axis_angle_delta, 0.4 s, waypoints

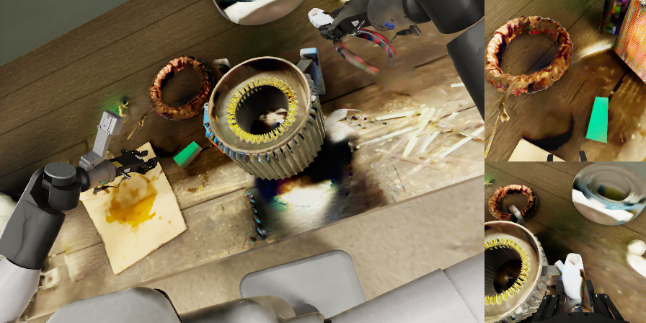R 515 -347 308, 62 39 -68, 54 -84 0, 29. L 508 184 78, 43 -34 -84, -73 -68 -10, 35. Camera 73 -256 858, 38 22 -90, -21 -93 -31

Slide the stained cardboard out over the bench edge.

right position: 0.0 0.0 0.0; rotation: -0.15 -0.73 -0.67 0.1; gripper: 0.0
left position: 4.7 10.7 -1.6; rotation: -0.28 0.25 0.93 16.9; gripper: 0.1
